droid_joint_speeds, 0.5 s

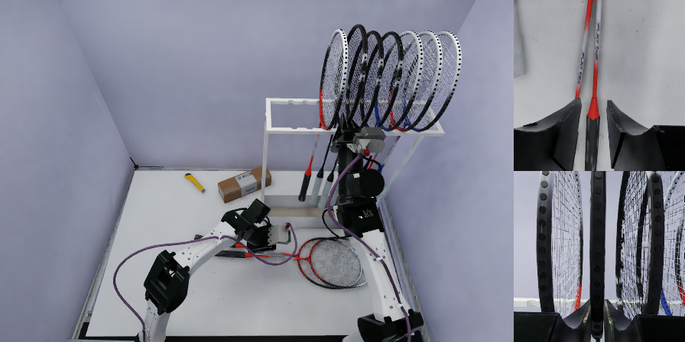R joints 17 92 114 11 14 -9, 445 -221 633, 84 0 55, 0 -100 0, 9. L joints -42 117 100 -47 22 46, 331 -38 115, 7 -56 -82, -100 0 -9, 27. Camera -124 -2 1129, 62 0 -78, 2 -100 2

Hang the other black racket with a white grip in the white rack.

[-0.01, 0.03, 0.04, -0.08, 0.01, 0.02, 1.00, 0.00, 0.04, 0.00, 0.01, -0.02, 0.04, 0.72]
